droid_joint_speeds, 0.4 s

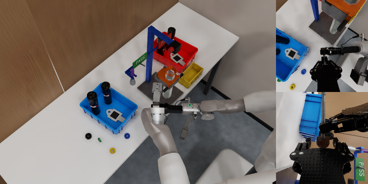R joints 26 6 -53 -54 -75 2 -24, 538 101 79, 76 65 0, -12 13 98, 54. L joints -48 38 58 -83 -39 54 -23, 513 126 76, 33 -38 -87, -76 -65 0, 8. Camera 168 610 1183, 37 -40 -84, -73 -68 0

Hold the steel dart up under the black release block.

[0.00, 0.00, -0.01, 0.00, 0.01, 0.01, 0.00, 0.32, -0.01, 0.00, 0.01, 0.00, -0.01, 0.00, 0.01, 1.00]
